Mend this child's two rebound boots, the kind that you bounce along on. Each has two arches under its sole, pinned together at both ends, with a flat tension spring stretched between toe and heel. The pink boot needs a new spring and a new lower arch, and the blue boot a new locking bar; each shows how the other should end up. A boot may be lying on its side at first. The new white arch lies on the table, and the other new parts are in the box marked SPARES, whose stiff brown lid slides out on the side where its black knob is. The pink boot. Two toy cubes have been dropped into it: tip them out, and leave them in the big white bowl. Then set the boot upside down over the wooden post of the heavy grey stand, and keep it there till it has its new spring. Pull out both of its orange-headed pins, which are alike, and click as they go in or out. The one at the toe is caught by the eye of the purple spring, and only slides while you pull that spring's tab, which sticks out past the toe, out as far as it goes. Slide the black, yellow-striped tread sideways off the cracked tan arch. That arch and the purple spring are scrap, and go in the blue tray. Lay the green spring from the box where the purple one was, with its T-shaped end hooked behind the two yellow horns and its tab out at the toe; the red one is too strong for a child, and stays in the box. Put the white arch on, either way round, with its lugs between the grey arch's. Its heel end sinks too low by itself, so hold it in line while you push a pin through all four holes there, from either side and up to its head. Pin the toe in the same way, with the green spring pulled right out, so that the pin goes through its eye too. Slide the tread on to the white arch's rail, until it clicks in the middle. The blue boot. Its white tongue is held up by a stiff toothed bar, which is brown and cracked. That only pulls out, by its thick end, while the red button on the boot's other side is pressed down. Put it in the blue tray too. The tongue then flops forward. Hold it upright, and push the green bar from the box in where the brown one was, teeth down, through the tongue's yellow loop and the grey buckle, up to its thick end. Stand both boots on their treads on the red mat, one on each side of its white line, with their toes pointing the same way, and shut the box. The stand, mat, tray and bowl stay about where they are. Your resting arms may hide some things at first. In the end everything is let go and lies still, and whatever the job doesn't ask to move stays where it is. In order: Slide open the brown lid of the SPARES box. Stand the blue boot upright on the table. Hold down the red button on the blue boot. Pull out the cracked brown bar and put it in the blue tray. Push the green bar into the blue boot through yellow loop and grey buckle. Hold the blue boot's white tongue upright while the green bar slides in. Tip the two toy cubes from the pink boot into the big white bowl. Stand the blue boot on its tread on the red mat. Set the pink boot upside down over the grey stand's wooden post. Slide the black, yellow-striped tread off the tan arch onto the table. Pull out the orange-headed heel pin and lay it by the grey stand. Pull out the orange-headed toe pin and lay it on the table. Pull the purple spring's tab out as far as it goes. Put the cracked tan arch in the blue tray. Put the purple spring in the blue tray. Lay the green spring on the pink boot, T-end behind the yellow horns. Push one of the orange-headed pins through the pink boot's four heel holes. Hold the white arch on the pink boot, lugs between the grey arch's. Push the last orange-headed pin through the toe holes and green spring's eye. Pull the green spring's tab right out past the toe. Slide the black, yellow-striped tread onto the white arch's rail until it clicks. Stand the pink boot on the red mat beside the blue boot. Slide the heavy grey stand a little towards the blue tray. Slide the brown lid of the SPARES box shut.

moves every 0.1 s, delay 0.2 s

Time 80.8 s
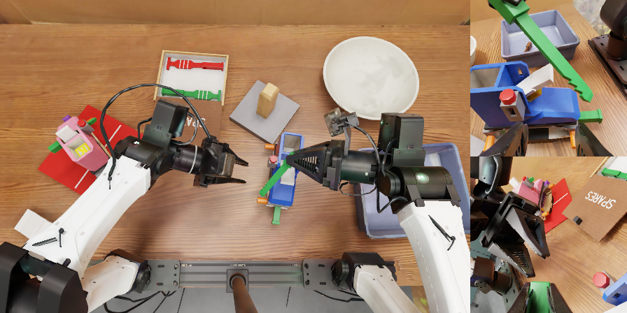C572 R532645295411537527546568557012 L510657292594529484480512403030

R520495504482516501490 L506508498520493502500
R520497504482516501490 L506508499520493502500
R520499504481516500490 L506508500521493502500
R520500504481516500490 L506508500522494502500
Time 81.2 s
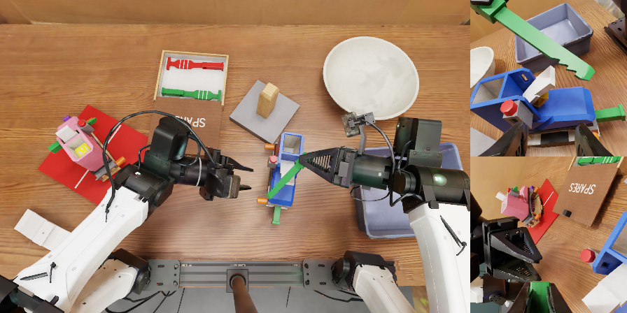C572 R537644294415543532552579532011 L513659290595530495483537408030

R519500505482516500490 L505508501522494502500
R517501504484514500490 L504507502520494502500
R515500504486512500490 L503506503517494501500
R510499504491508500490 L501503505512494501500
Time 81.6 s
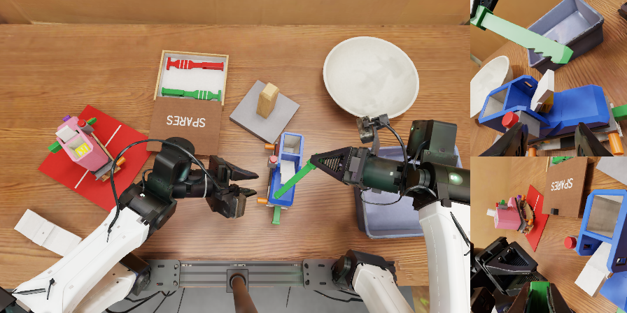C572 R542645294421549536554584506011 L516661288596529504486557419030

R508500502493506500490 L500503505510494501500
R506501499492506501490 L501501504511495501500
R506502498491506501490 L502501503513496500500
R506503498491506501490 L502501503513496500500
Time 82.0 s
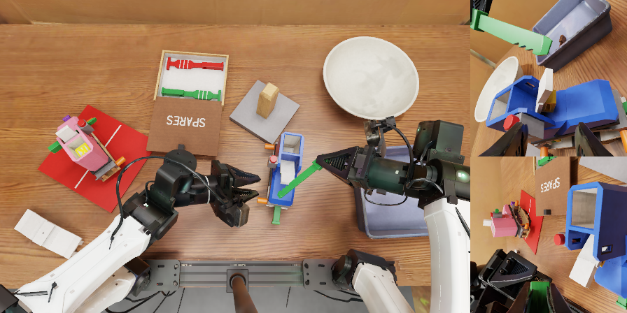C572 R545645293423553537554584493011 L517663288595528510488567427030

R506502498492505500490 L501501503511496501500
R504501500494504500490 L500501503507496501500
R503499501497503500490 L499498505505496500500
R502498502 L499497505503496500500
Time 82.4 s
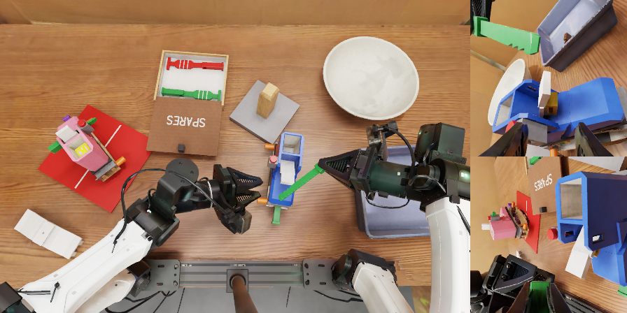C572 R546646292424555535552583483011 L518664288595527513488575435030

R502497502 L499497504503497499500
R502497502 L499497504502497499500
R502497502 L499498503
R502497502
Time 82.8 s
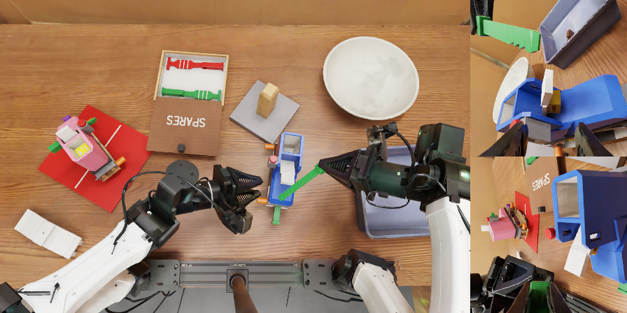C572 R546646292424555535552583481011 L518664288595526515489577437030

R501498502
R501498501
hold
hold
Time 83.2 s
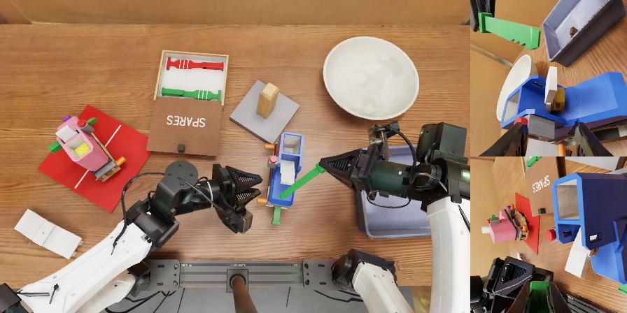C572 R546646292425555536552583480011 L518663289595526517490578438030

hold
R506504500493504500490 L502506499508498501500
R513506500487509500490 L504511499515496503500
R518509501482513500490 L507514500514496504500
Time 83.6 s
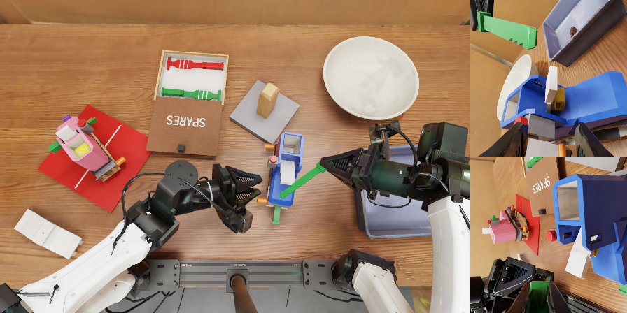C572 R547646292425556536552583479011 L518663289595525518491579439030

R519509501481515500490 L510513505510496504500
R519511501480516499490 L512509508506497502500
R520511500479516499490 L512505508503499501500
R520513499478516500490 L508504506
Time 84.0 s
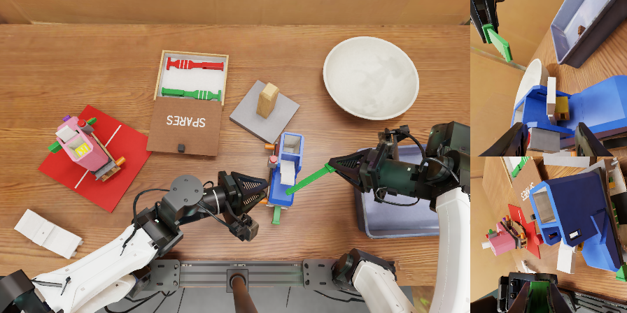C572 R552647293429561535547578458011 L522664288595521522492586450030

R521514499478517500490 L505501505
R520514499478517499490 L504496505
R520514499478516499490 L503496505
R520515498478516499490 L504496505
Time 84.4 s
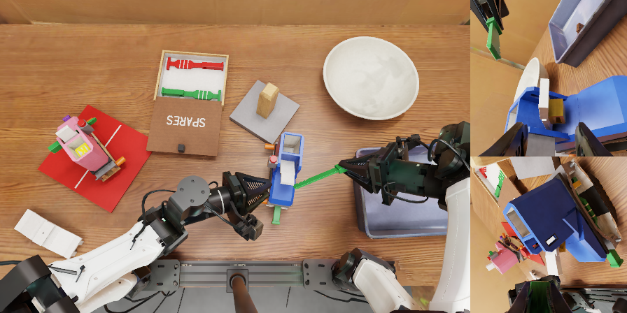C572 R557650293434568532537566434011 L523666289595522523492586450030

R520516498478516500490 L503496505
R520516497478517500490 L503495504
R520517498478517499490 L503494504
R519518497478517499490 L503495503
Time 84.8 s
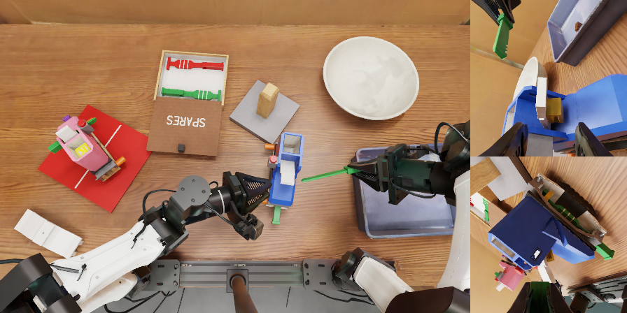C572 R563653294439574527524550416011 L523667289595523523491586450030

R519518497477516500490 L501497502
R520520496477517499490
R521521497478516499490
R520523496478516498490
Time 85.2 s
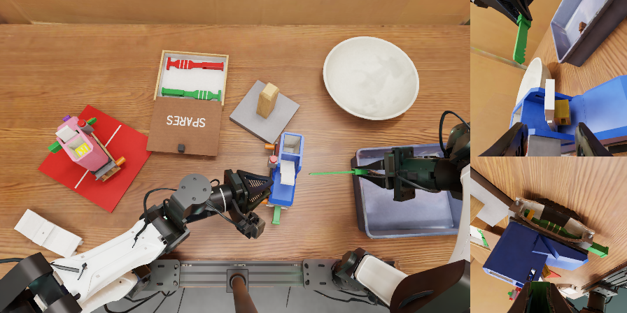C572 R568657294442579520508530405011 L524666290595522523492587452030

R519523497480515499490
R515518497484512498490
R504513498490507499490
R496509499494504499490
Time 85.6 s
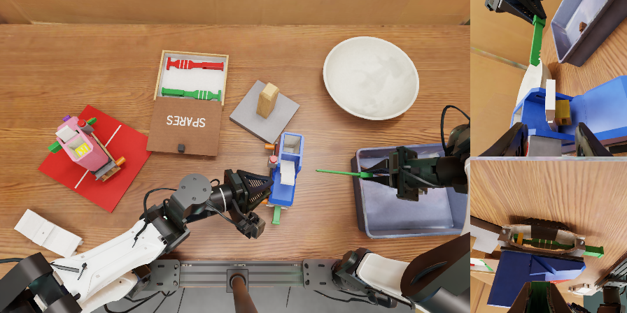C572 R574663294443581511493508401011 L524666290595522523492587452030

R491507498496502501490
R488508496496501501490
R486508495496500502490
R487508494497500502490
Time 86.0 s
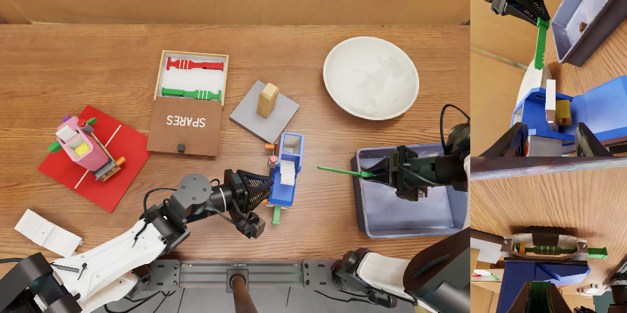C572 R574665295444582510487503401011 L524665290595522523492587452030

R488506496
R489505499500500500490
R489504499
R490503497
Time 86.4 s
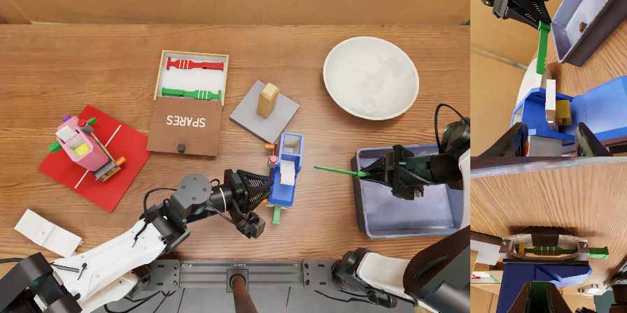C572 R573666296444582509487502401011 L524665290595522523492587452030

R491503495
R492504495
R492504495
R492504495
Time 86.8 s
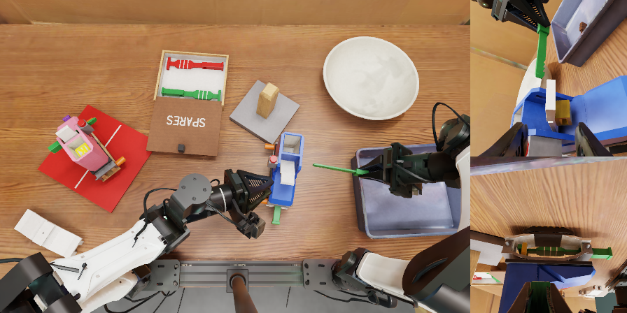C572 R572666297445583509486502401011 L524665290595522523492587452030

R492504495
R493502495
R496501497
R498500499
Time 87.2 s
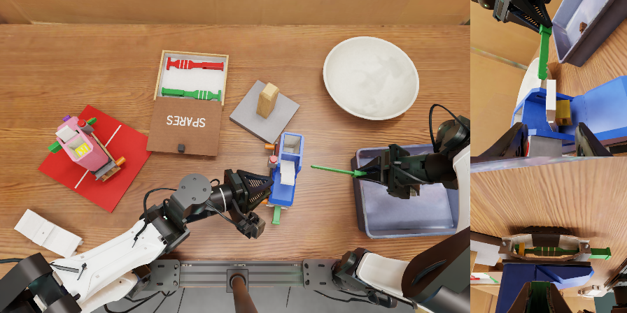C572 R571666296444583509487501401011 L524665290595522523492587452030

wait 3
L504502502
L508503504500499500500
L513505506
L515507506
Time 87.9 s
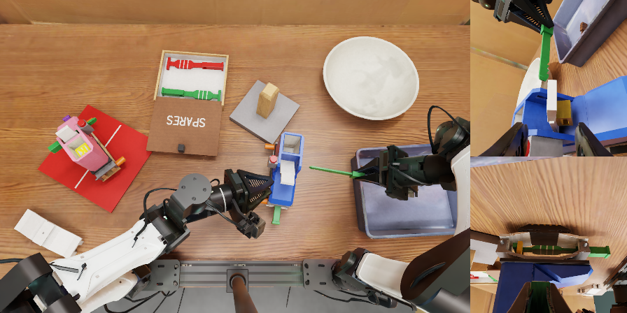C572 R570666296444582509487501401011 L525665290595521523492587452030

L513507508
L510507508498498501500
L507506507498497501500
L507505505
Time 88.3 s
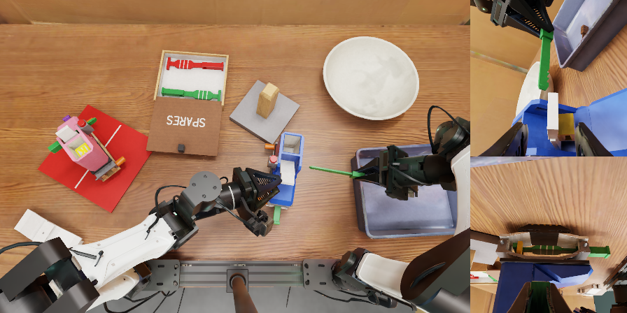C572 R570666296444582509487501401011 L529666291595522522491588453030

L508505505499498500500
L509505506
L508506506
L505505504
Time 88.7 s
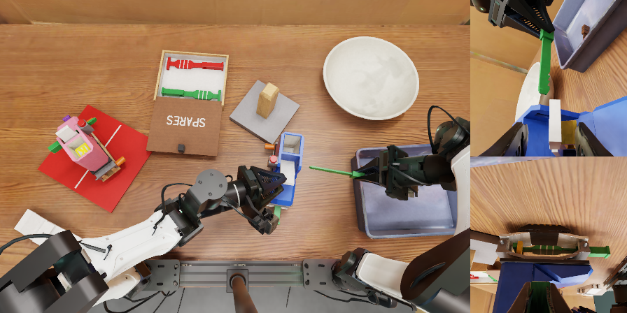C572 R570666296444582509487501401011 L532666292595522522491588453030

L503504503
L502504503
L501504503
L501505503
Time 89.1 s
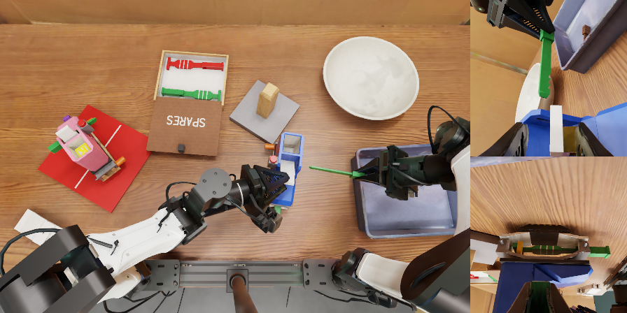C572 R570666296444582509487501401011 L533666292595522522491588453030

L501505503
L501504502
L500502501
hold
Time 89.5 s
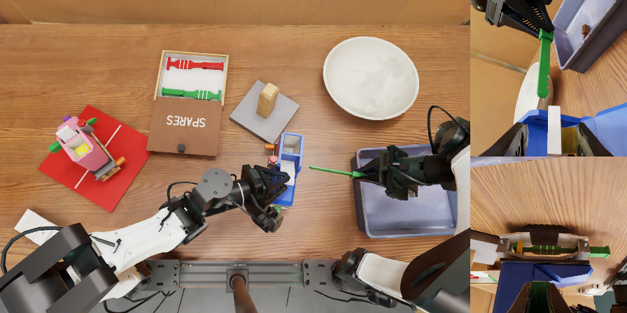C572 R570666296444582509487501401011 L533667293595522523491587452030

hold
L500501500500501500481
L500501499500501500481
L500501499500501500491
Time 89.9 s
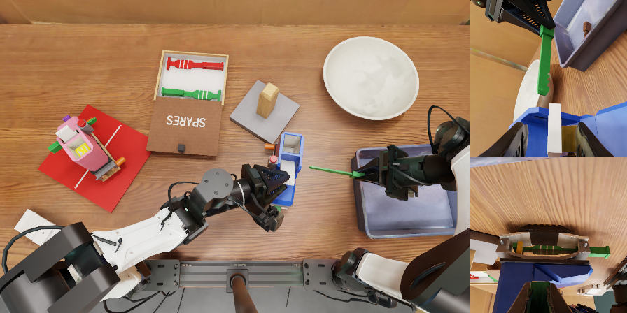C572 R570666296444582509487501401011 L533667293595522524492587452025

hold
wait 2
R497501500 L498493502496501499500
R494500501 L497485505492501498500
R491500501499499500490 L499481506487502498500
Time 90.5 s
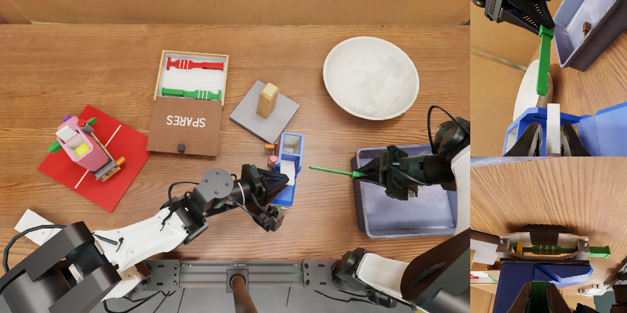C572 R570666296444582509487502401011 L533668293595522523491587451011

R490499501 L499477507486501497500
R493499501 L501478506485501497500
R497498500 L500480506484501498500
R499498500 L501485507483501499500
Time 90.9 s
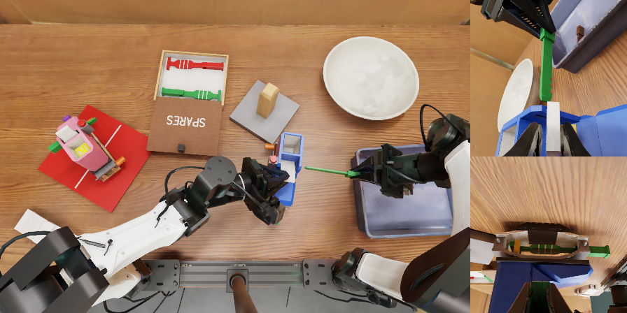C572 R568667296444582507489501401011 L533666294594528519489579439011

R499498500 L501489508482501500500
R499498500 L501490508482500500500
L501491508482501500500
L501492508481501501500
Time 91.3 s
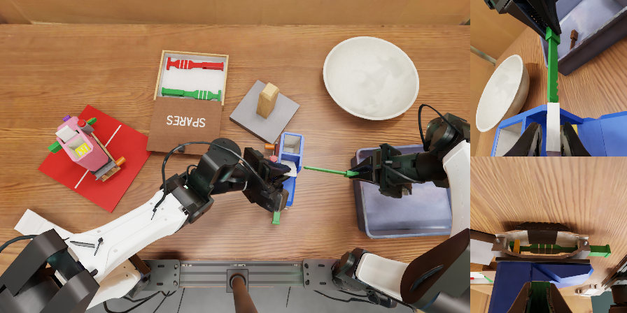C572 R567667296444582507489500401011 L534663296593533513487566426011

L501492509481501501500
L501492509482500500500
L501493509483500500500
L500495505487501500500
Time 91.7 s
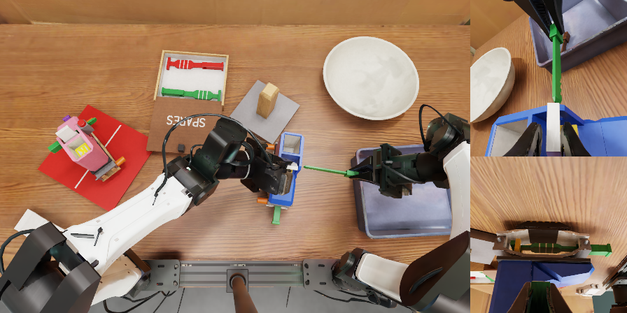C572 R567667296444582507488501401011 L534661299592539506485549414011

L500495505488501500500
L500496505487501500500
L500496506489501500500
L501497506488500501500
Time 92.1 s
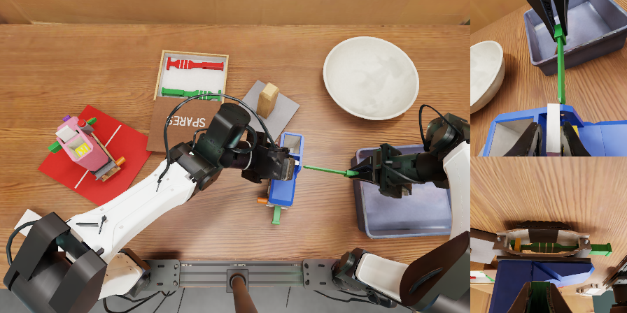C572 R567667296444582508488501401011 L535660301591541500484536408011

L502499505487500503500
L501499504490500502500
L500498503494500501500
L498498501497500500500
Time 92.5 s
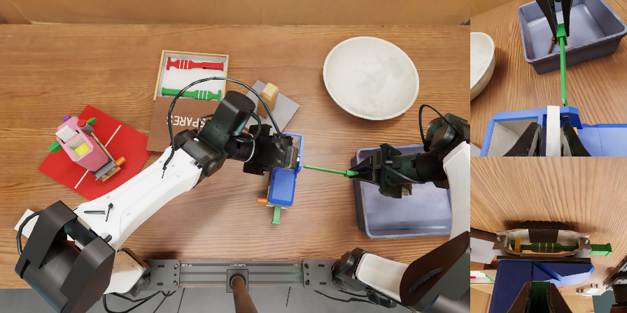C572 R567667296444582508488501401011 L535660302590544495483524404011

L498498501
L498499501
L498499501
hold
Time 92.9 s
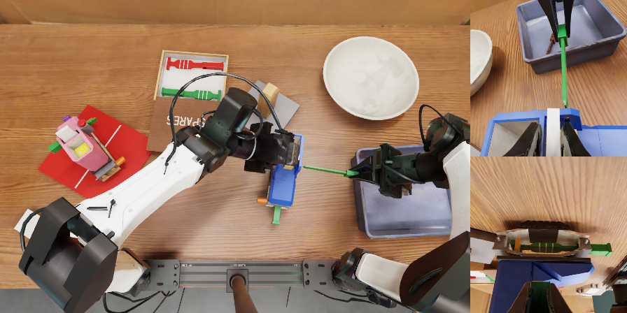C572 R567667296444582508488501401011 L536660302590544494483521404011

hold
hold
hold
hold
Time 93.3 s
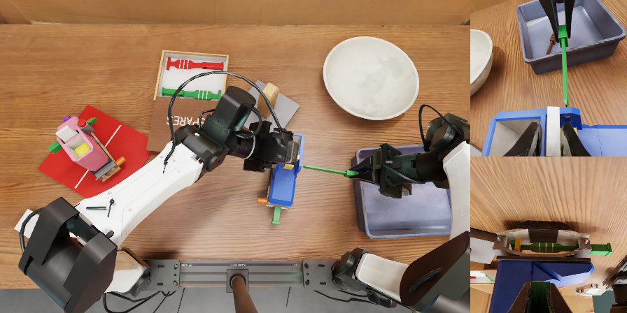C572 R567667296444582508488501401011 L535659303590544493483520404011

R497500501
R494500501 L500501501
R495500501
R495500501 L499501500500500500489
R495500502 L499500500500500500489
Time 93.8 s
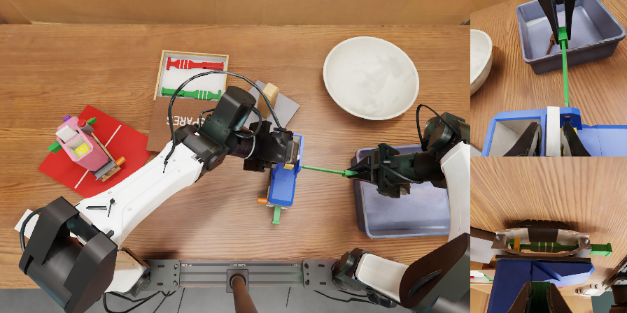C572 R566667296444582507489501401011 L535659303590544493483520403011

R496500501 L500500500500500500493
R498500501 L500500500500500500493
L500500500500500500493
hold
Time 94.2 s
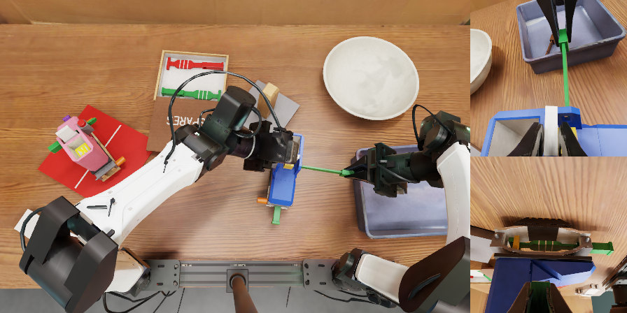C572 R565667297444582507489501401011 L535660303590544493483520403008

hold
R498500501
R496500501
R494500501
